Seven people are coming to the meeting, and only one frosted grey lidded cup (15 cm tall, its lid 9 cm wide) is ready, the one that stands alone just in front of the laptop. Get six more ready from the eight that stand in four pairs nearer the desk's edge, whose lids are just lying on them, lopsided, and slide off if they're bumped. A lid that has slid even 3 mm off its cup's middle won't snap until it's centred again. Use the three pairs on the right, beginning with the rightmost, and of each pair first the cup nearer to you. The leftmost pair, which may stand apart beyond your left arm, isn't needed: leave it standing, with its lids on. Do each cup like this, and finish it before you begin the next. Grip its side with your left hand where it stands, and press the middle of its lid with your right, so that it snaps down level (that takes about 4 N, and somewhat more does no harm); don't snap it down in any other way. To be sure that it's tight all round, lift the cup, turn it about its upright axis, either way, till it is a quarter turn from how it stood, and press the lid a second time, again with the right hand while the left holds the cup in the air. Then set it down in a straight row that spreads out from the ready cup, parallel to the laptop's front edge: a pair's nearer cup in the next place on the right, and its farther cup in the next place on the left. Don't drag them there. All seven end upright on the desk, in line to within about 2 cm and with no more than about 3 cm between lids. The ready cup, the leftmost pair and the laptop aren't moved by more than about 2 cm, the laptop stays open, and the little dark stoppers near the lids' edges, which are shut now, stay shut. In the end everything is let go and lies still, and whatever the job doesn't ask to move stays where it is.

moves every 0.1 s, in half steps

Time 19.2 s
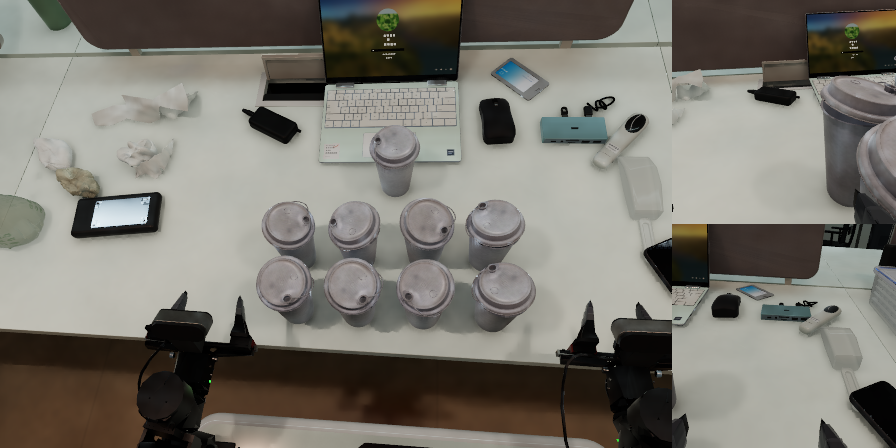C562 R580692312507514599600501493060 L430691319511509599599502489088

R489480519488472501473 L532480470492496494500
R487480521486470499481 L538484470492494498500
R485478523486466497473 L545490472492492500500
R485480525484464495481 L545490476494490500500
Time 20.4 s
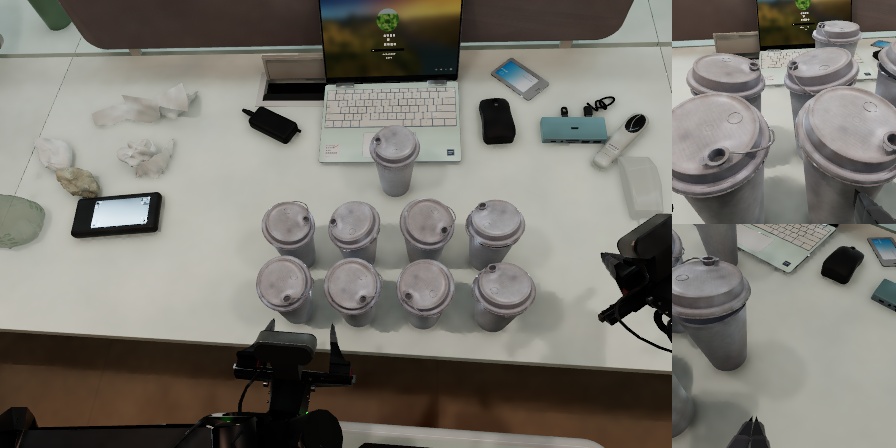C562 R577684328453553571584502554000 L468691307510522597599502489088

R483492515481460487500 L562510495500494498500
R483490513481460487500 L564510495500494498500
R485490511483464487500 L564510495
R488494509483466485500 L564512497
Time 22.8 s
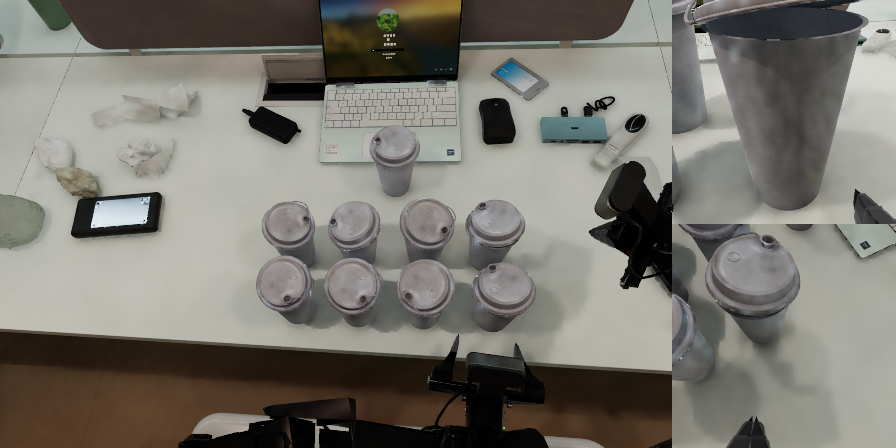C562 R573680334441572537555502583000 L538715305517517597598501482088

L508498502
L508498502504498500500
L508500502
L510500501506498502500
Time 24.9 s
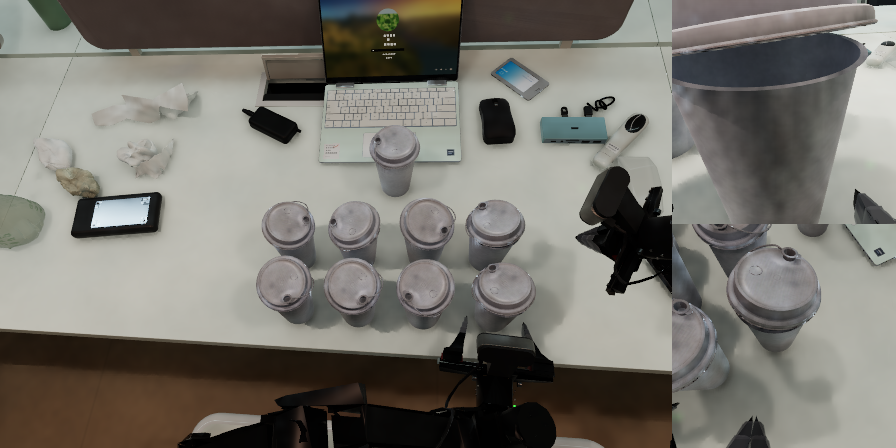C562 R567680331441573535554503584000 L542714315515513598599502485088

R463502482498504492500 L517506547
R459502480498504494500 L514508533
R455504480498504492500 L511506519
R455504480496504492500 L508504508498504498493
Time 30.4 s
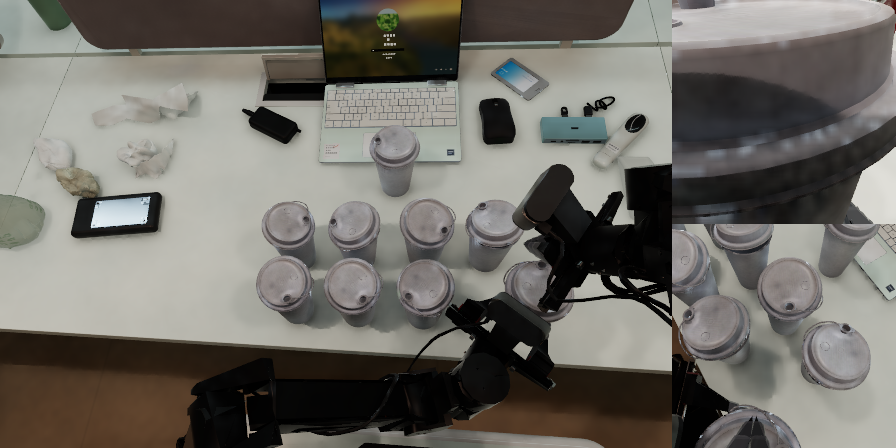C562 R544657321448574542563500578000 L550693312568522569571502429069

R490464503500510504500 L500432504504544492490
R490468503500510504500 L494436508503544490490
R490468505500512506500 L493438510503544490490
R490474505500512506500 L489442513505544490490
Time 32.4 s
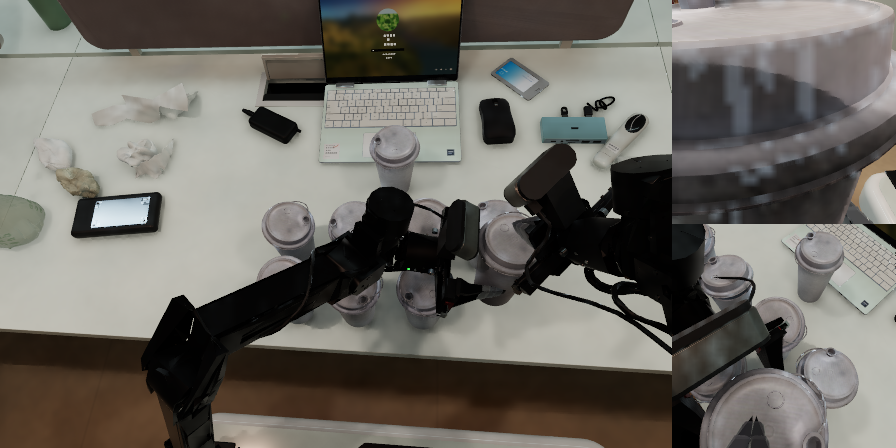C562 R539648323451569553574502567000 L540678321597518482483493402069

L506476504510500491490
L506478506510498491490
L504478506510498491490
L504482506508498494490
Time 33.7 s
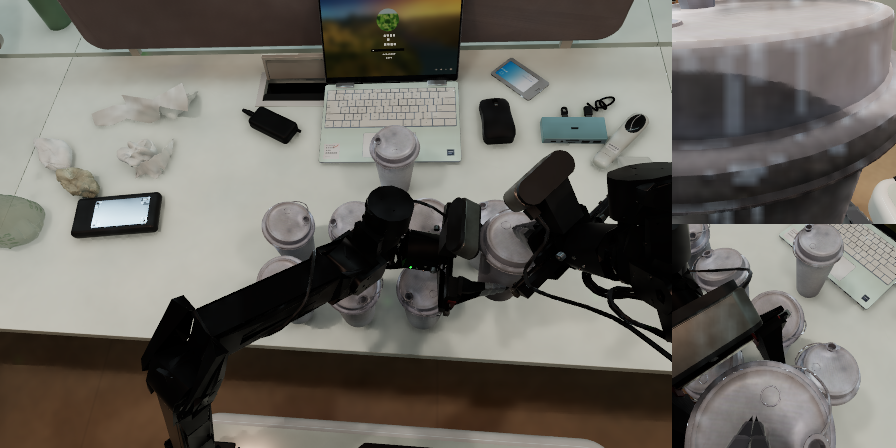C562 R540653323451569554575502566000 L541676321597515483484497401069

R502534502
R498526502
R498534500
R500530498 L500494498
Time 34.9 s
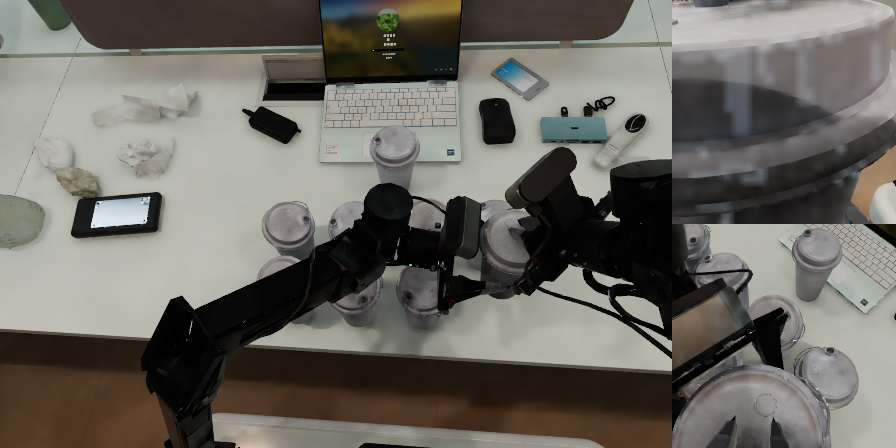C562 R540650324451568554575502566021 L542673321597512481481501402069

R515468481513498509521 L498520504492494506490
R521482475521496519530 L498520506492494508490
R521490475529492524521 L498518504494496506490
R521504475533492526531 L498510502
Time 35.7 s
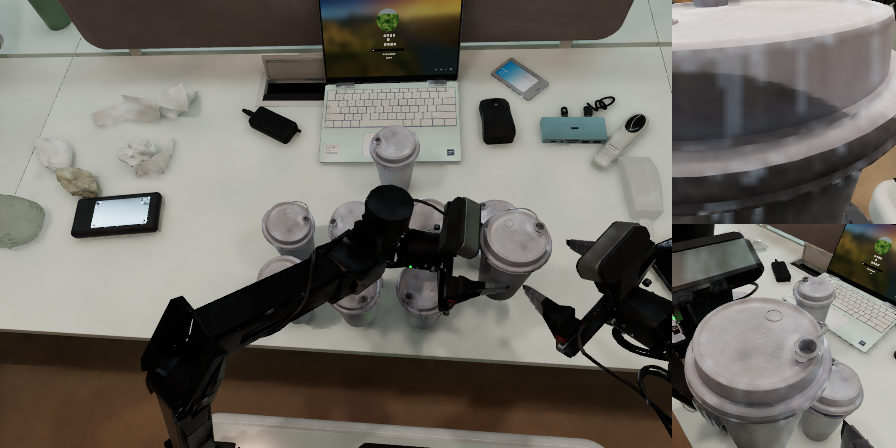C562 R549660314434532568573505568086 L541675321597515483483498401069

R502532494535492526500
R492526504531494522500
R485520511527494519500
R473500523519496509500
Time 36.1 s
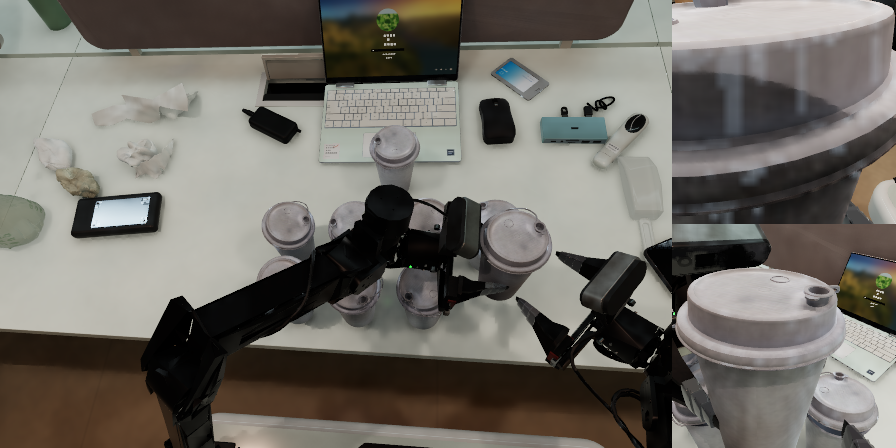C562 R547668315429513569570504571087 L541675321597515483483498401069

R470490530512498503500
R477486527508502500500
R483488523506502500500
R485488521
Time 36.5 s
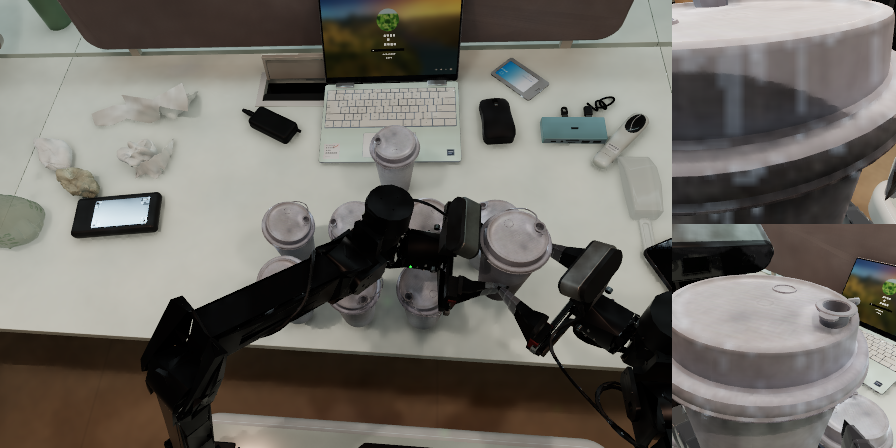C562 R543669319428512569569504572087 L541675321597515483483498401069

R487486519506502500500
R489484517508502500500
R491486515508502500500
R491486513506500502500
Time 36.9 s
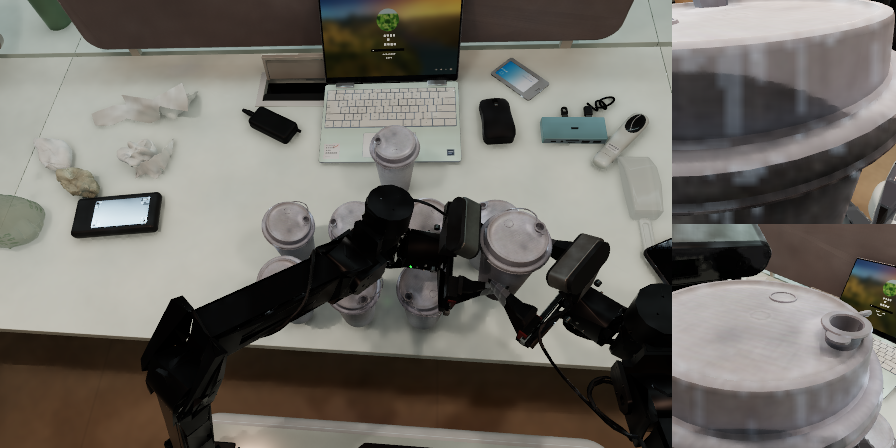C562 R540670322429512569570503572087 L541675321597515483483498401069

R491484513
R491484513506500500500
R494484508506502500494
R498484504506502500494
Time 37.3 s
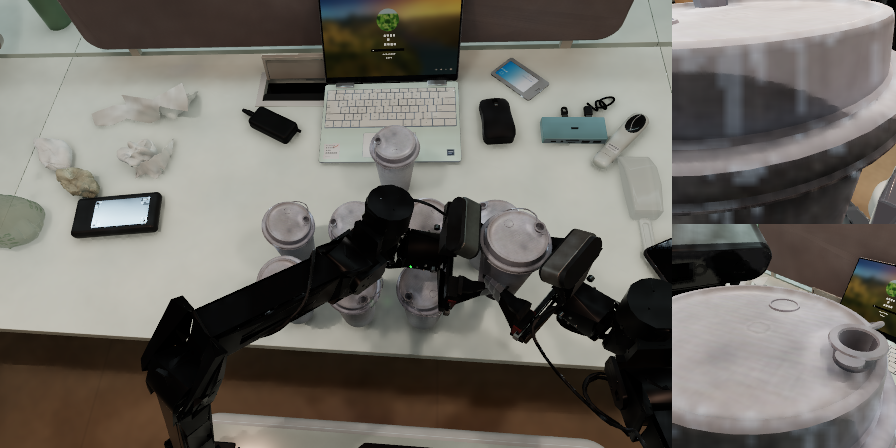C562 R539670323429512569570504572083 L541675321597515483483498401069

R500484502508500500489
R500484502506500500492
R498484502506500500477
R496484500506498500480
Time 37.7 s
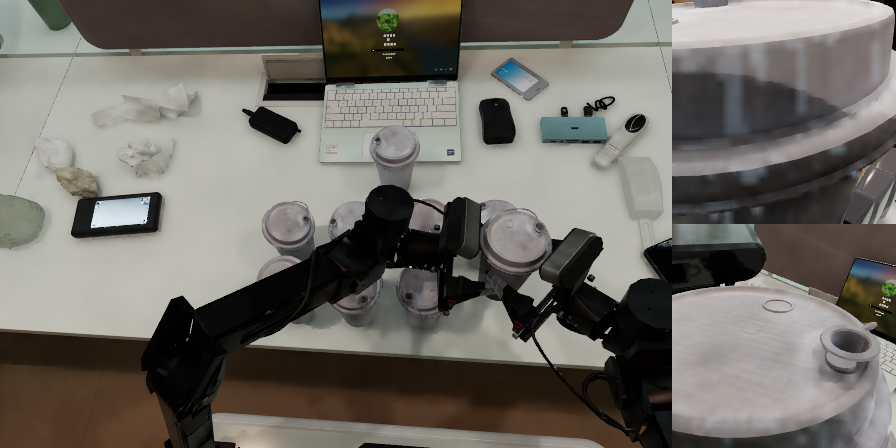C562 R539670324429512570571504571074 L541675321597515483483497401069

R498486500506498500482
R498486500506498502482
R498488500506498502483
R498488500
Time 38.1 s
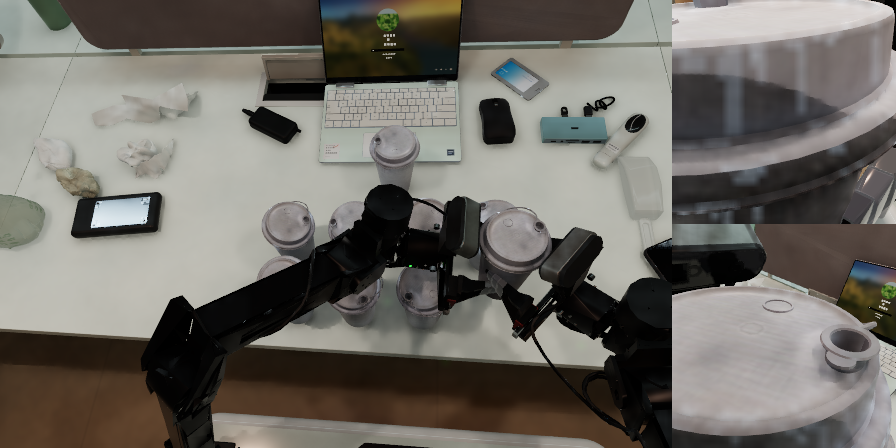C562 R539669324429512570570503571074 L541675321598514483483498401069

R498490498
R498492498 L500504498
R498492498 L500506498
R498494498 L500506498
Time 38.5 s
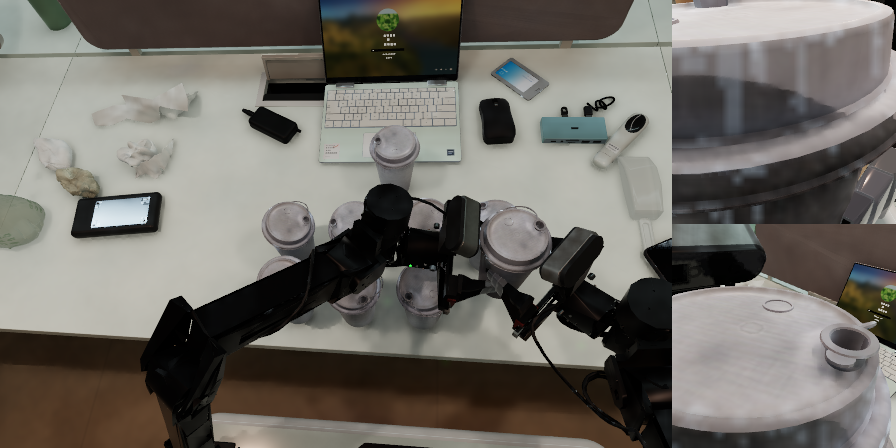C562 R539669324429511570570502571074 L541674322598514483483499401069

R498496498 L500506498
R498496498 L500506498
L500506498
L500506498
L500506498
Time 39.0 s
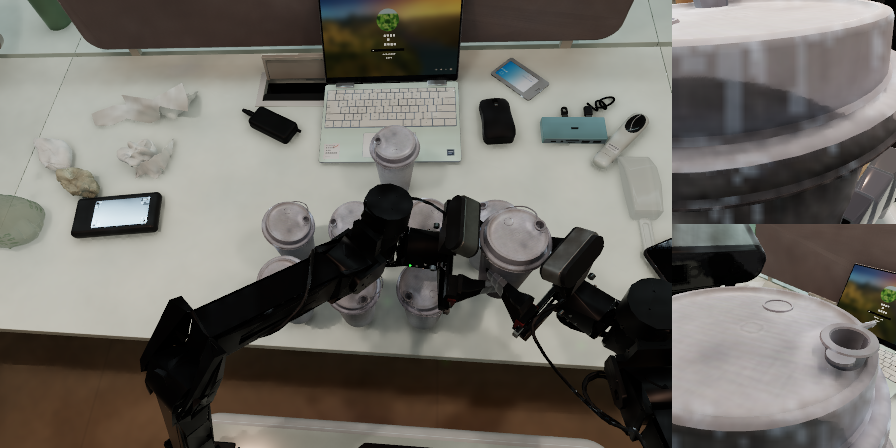C562 R539669324429511570570502571074 L541674322598514483484499401069

L500506498498500502514
L500506498498500502507
L498504500498500502518
R506522506490504499490 L500482506506500494512
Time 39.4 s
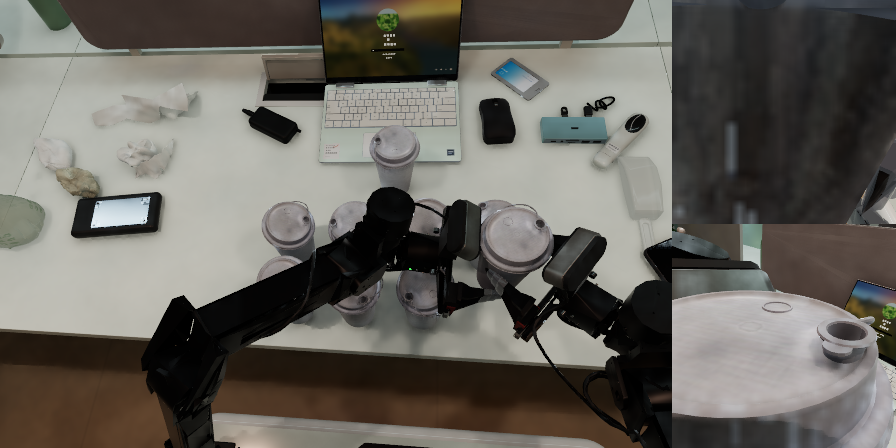C562 R538665323427507568569499573074 L541677321597517483484495401083

R506520506490504499490 L488480507506500494508
R504518506492504498490 L476480507506500494500
R503498512494502498490 L454478508504502496500
R503480518 L440472509506502494500
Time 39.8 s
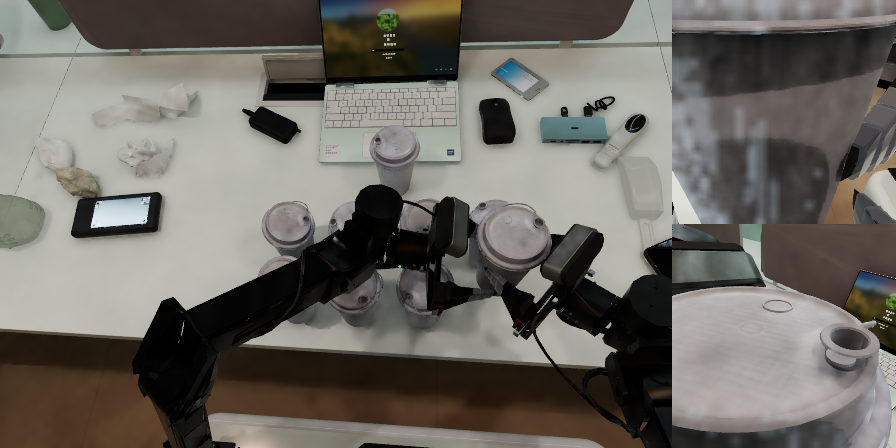C562 R538666324427509568569502573074 L536676322597516484484495401087

R498466532498496498490 L435474511506498494500
R494462542498492498490 L437480511504492494500
R491470557498490498490 L448480511504488492500
R489476563500490500490 L460476508505484490500
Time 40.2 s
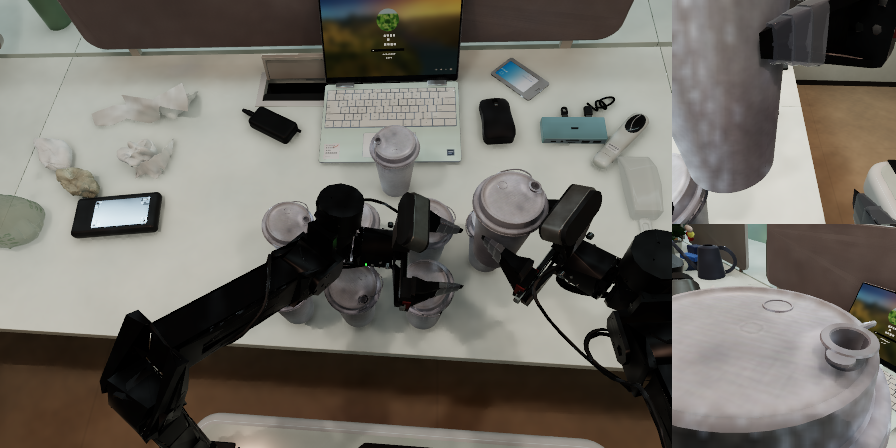C562 R537659334424510564565502576074 L525675325598515490491495401087

R488488569500488500490 L478478507505478490500
R486486571502486500490 L490478507505476490500
R486492571502484498490 L504478502505472488500
R488496571502484498490 L514476499505470488500
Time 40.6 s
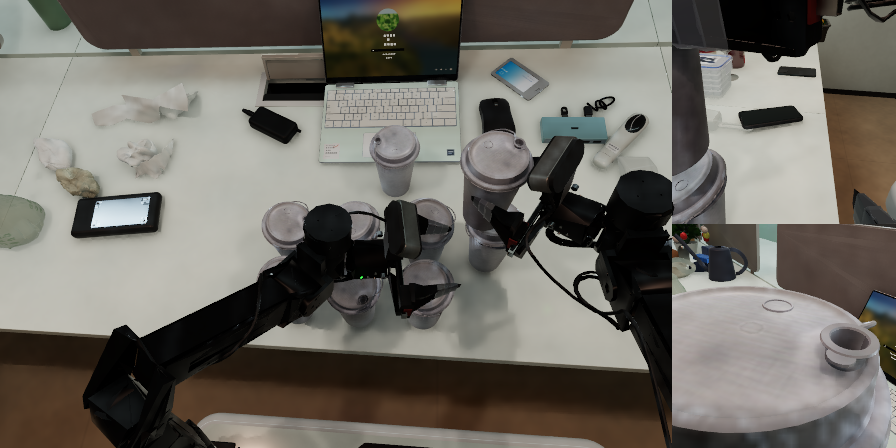C562 R534657348419510557558503582074 L524675325599512506506496400087

R490504571500484500490 L526476497505468486500
R490508571500484500490 L530478498505466486500
R492514569502484500490 L536482496505462488500
R494518568502484498490 L540482496505460488500
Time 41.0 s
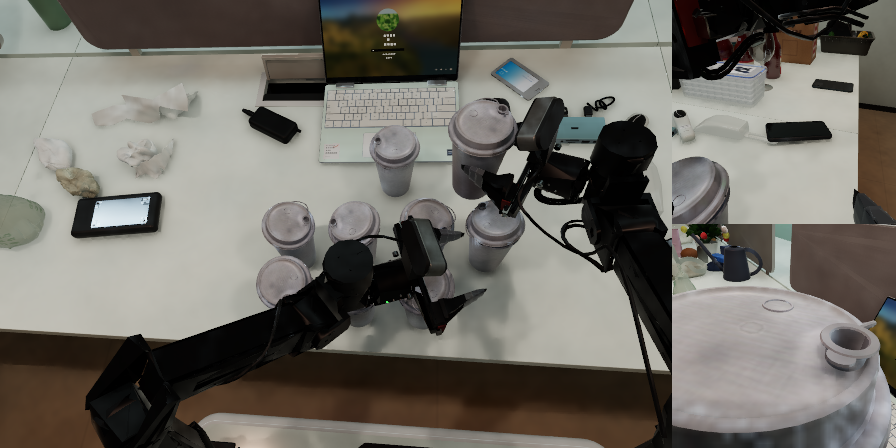C562 R531659362413510548549503587074 L531674322596507526526498403087

R495528564502484498490 L546486496505460488500
R497538560500484500490 L546492498505458488500
R499548556498484500490 L546492498507456490500
R501548554500484500490 L546488498507454488500
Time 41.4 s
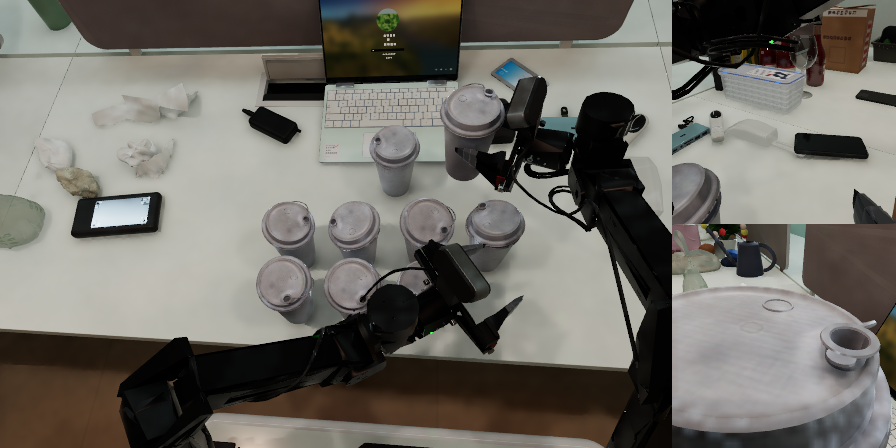C562 R530667374409510539540503592074 L541676319587504549549500413087

R503550550500484500490 L542494500507454490500
R502556546500486500490 L540500500505454490500
R504560542500488500490 L534508502506454492500
R502560542500488500490 L528512503506454492500
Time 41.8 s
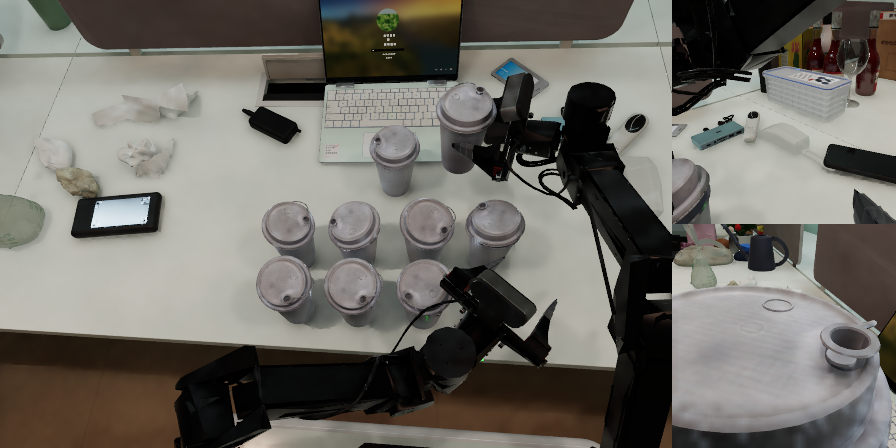C562 R530677384406510531532503595074 L550680318571501571571502429087

R502562538500490500490 L520518505506454494500
R502566534498492500490 L516522507504454494500
R501570524 L509528512504456494500
R501572518 L503534514502458494500
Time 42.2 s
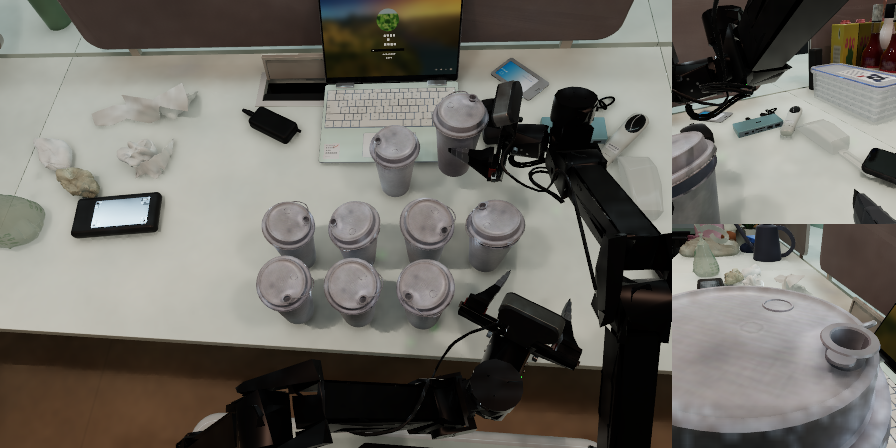C562 R530691390404510528528504596074 L554688318549498587587504451087

R498568506 L495538520502460494500
R494564496 L489540523500460496500
R495550490504498502490 L483544527498462496500
R498540492 L482544529498464496500
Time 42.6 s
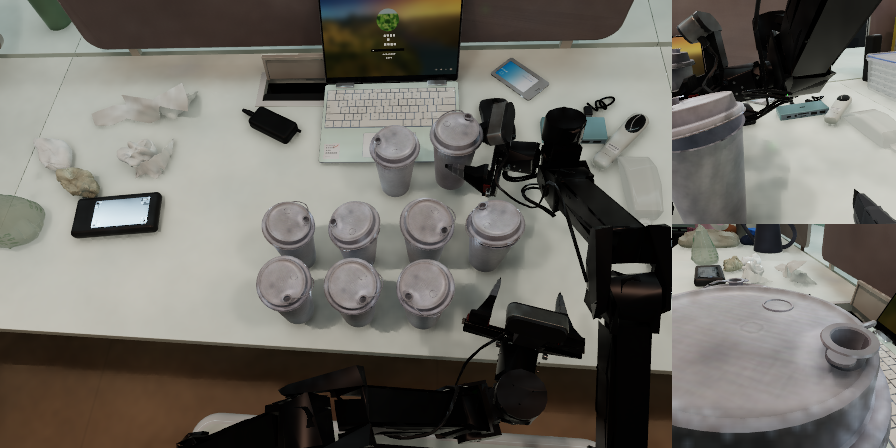C562 R529702390404509527527503596074 L553698322527499596596504473087

R500528498 L480546531498468496500
R502522500 L476544533496470496500
R504520504498504500490 L474542537496472494500
R504518508498506500490 L476540535496474494500
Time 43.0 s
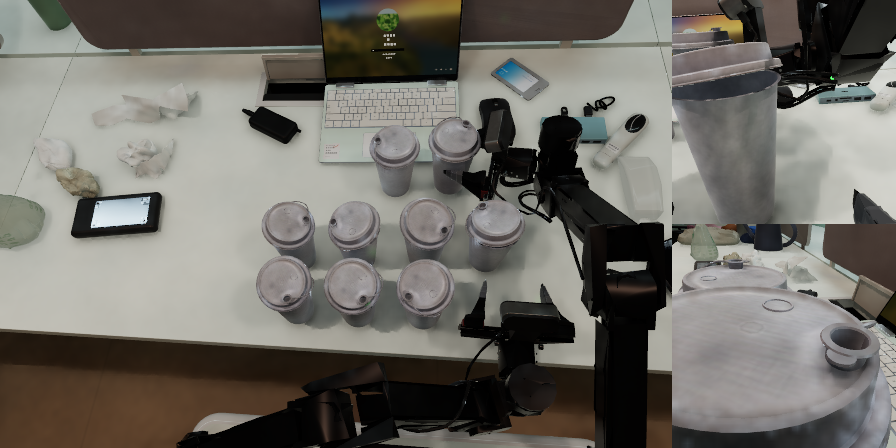C562 R529706390404509528528502596074 L549708327509501600600504491087

R504512508498506500514 L478538531496476496500
R504508504 L478532529494480496500
R504504500498502500512 L481524523496484496500
R504504500 L485520519496486496500
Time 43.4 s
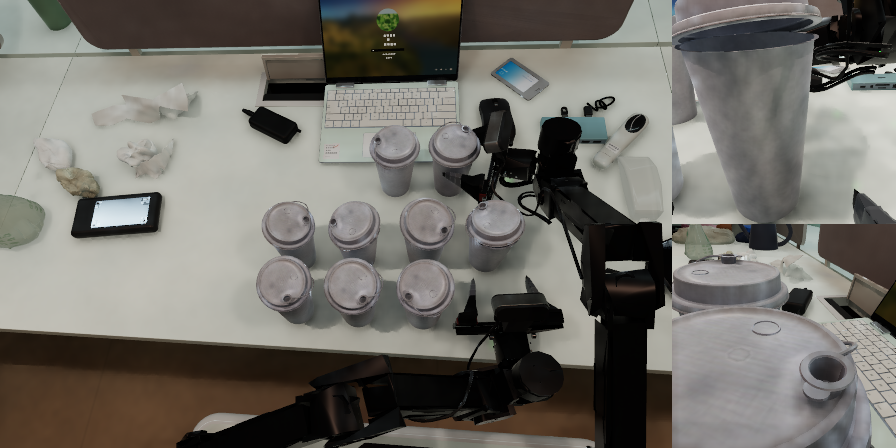C562 R529707391405509529529502596087 L546715332497504600600504503087

R516502495 L491510513498492496500
R528500493 L494500506
R534496492 L498494504
R530488490 L498494502
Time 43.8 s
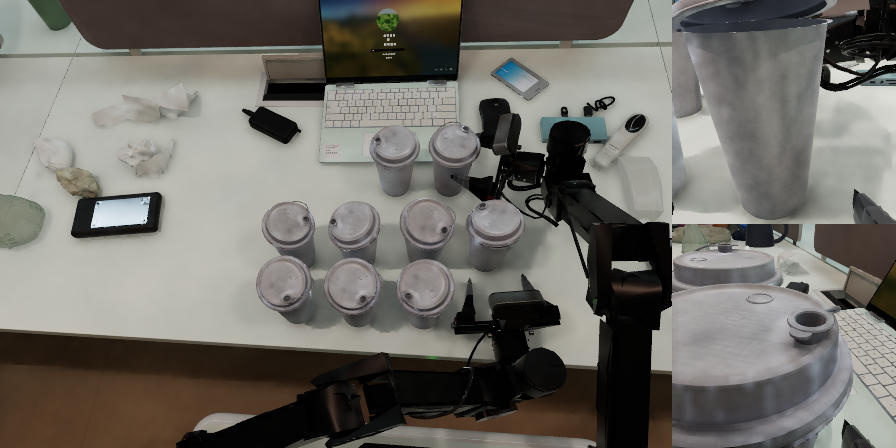C562 R534708390405509530531504595087 L545716333495505600600504505087

R519488489 L498494502
R515492489 L498494502
R516492491 L498494502
R518492491 L498496502
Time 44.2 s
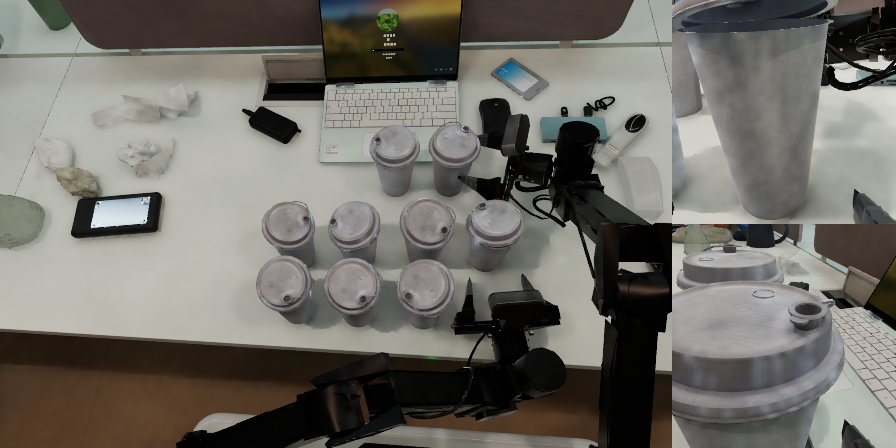C562 R537708389405509530531503595087 L545716333495505600600503505087

R518492491 L498496502
R512492493 L500496502
R506492494
R502492496
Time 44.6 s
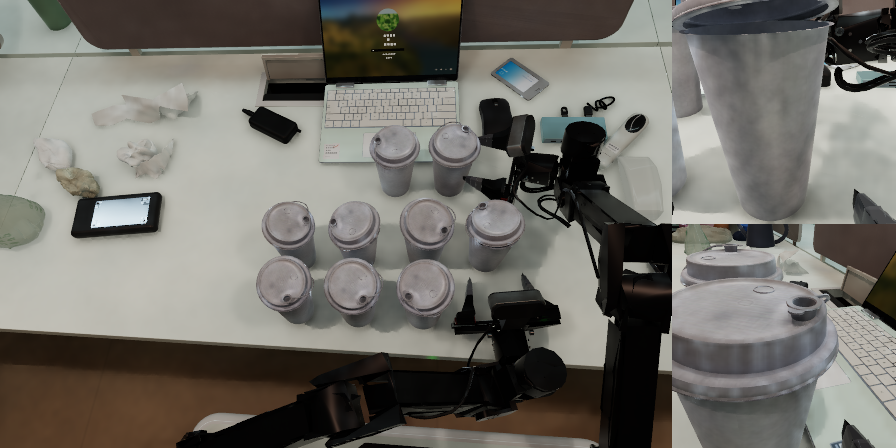C562 R538708388405509530531503595087 L545716333495505600600503505087

R502492496
R502492496
R502492496
R502494498
hold
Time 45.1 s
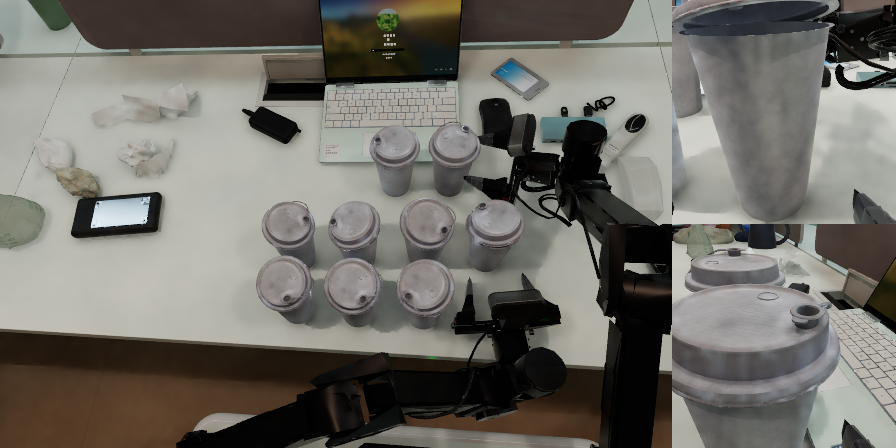C562 R539707388405509530530503595087 L545716333495505600600502505087

hold
hold
hold
R520492493498500492481 L501498514500496500500
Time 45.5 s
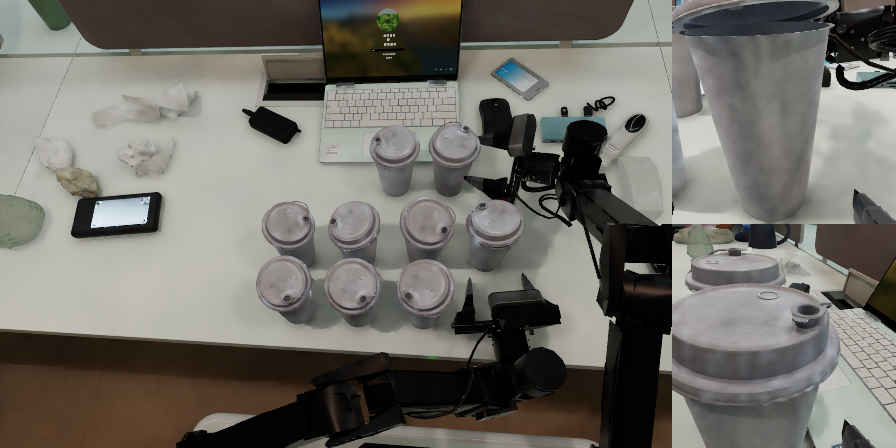C562 R539707388405510529530503595083 L545715333495504600600502505087

R537486488495502484482 L500498530500492500500
R549472477491506472470 L497504548500488502500
R548468467488508467479 L493514558498486506500
R534464454484510461469 L493516556498486506500
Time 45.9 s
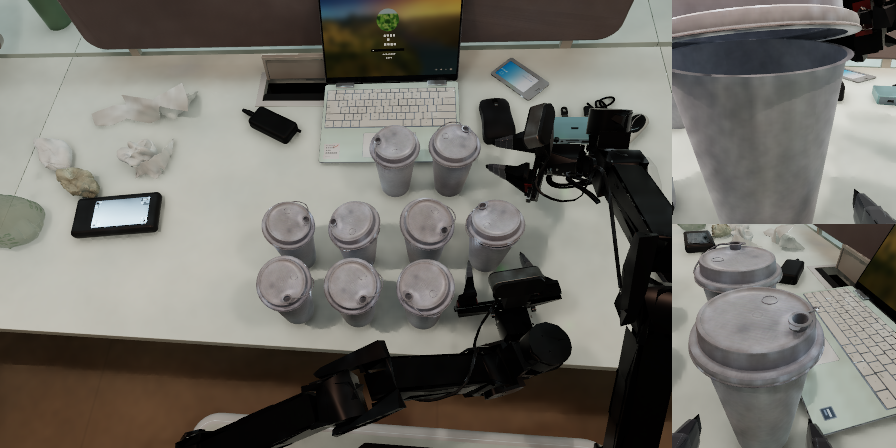C562 R547699384409527532534503594047 L545714343487504599599500513087

R525462449484510459479 L491514551498488506500
R512476465489506473489 L494514530498492506500
R504476464487506473479 L497512516498496506500
R500472454482510467480 L499510510498496504500
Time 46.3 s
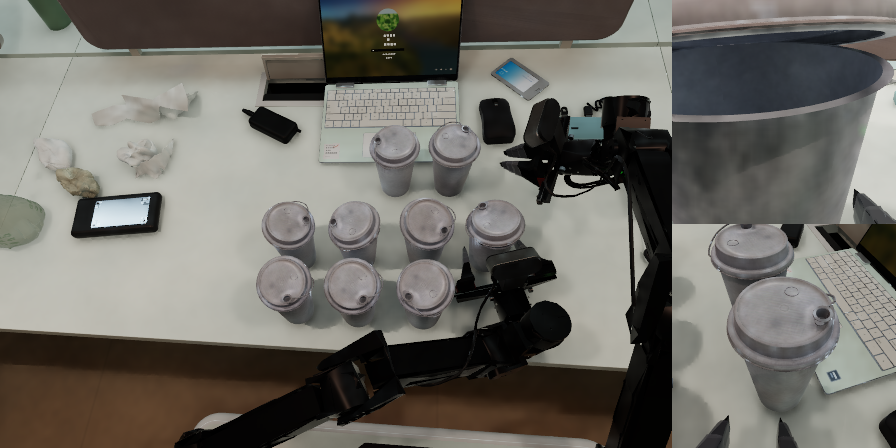C562 R550693376418547534540503592018 L544714349481504598598501519087

R493460440480512461477 L498512508498498504494
R487460437482512461487 L498512504498498504494
R484482431478514461500 L498512502498500504489
R482496427474518461500 L498510500500500502492
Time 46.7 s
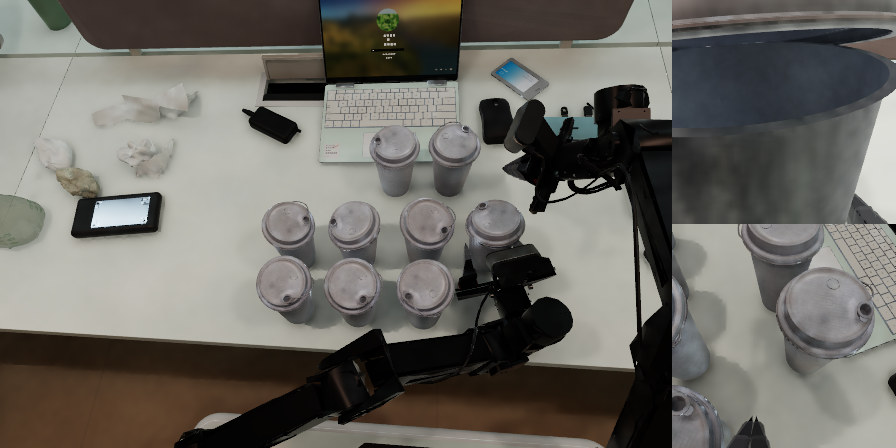C562 R547684364435568533546500589000 L543714350480504598598501520078

R482506429474518463500 L500510500500500502490
R480512431474516465500 L500510500498500502494
R485524441476514471500 L500510500498500504491
R489530448481514475500 L500504500500500502494
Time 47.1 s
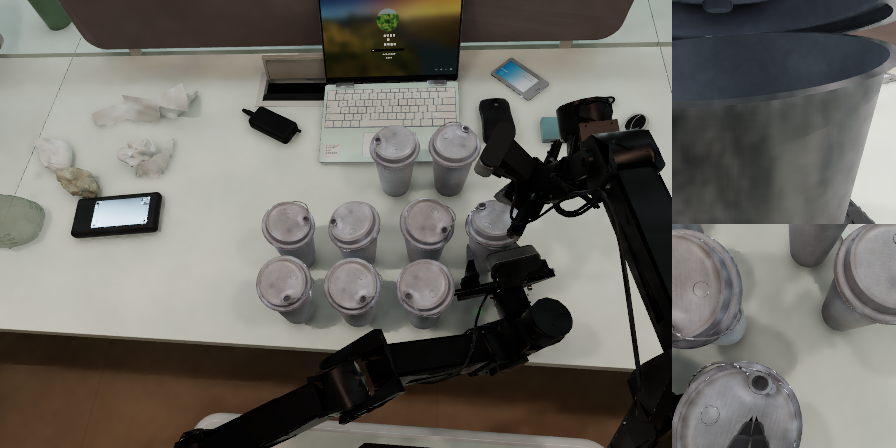C562 R543685352453584528552501585000 L543716350480504598598502520070

R497538472487510485500 L500502500500500500481
R499540490494506492500 L500502500500500500481
R502542502 L500502500500500500482
R500538506
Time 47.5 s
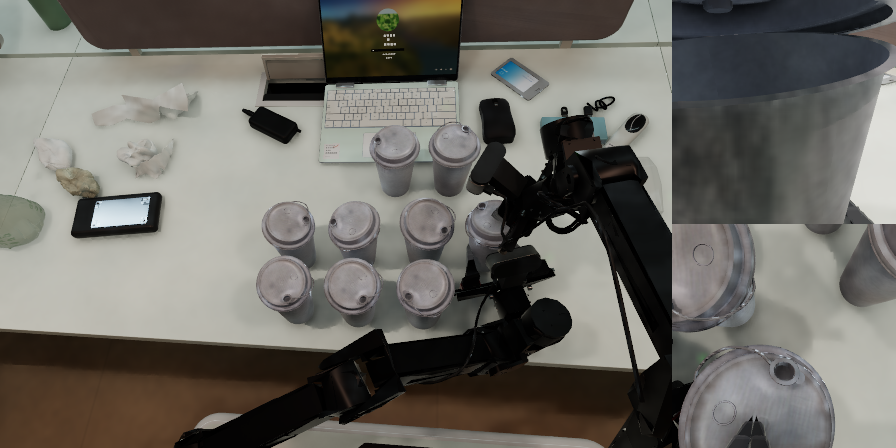C562 R543692349458587525555502584000 L543715350480504598598502520069

R500534506
R500540504
R502536500
R506528498494502496500
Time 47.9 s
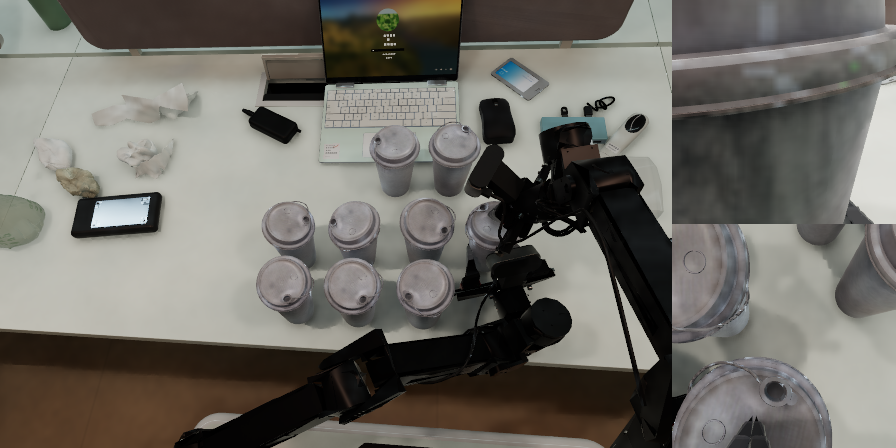C562 R542694350455585528554500584000 L543716350480504598598502520069

R508508496492504494500
R508492494492504494500
R506482494492502494500
R502488498494502498500
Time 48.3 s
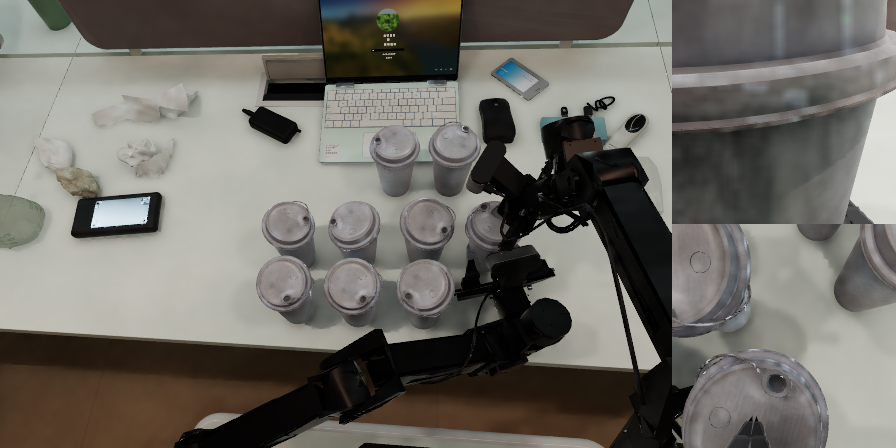C562 R543690350457586527555501584000 L543715350480504598598502520069

R506494496
R512498493
R512494493
R510492493
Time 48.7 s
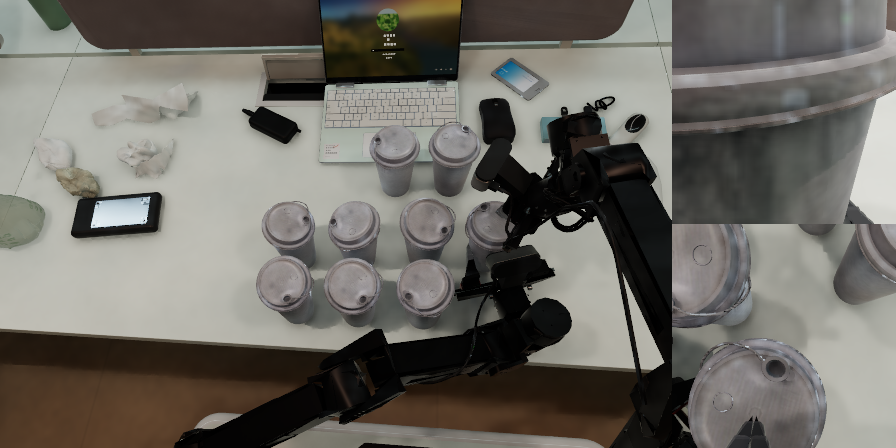C562 R544689349458587526556502583000 L543715350480504598598502520069

R508490494
R508488494
R508490494
R504492496
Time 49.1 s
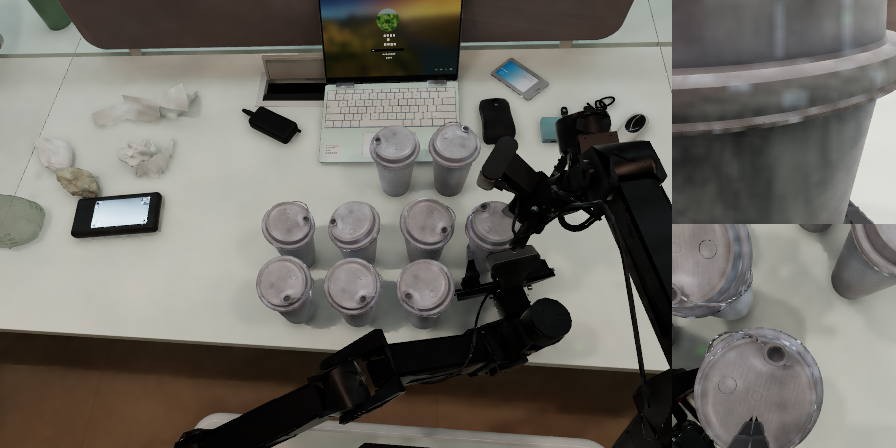C562 R546687348458587526556502583000 L543715350480504598598502520069

R502496498
hold
hold
hold
hold
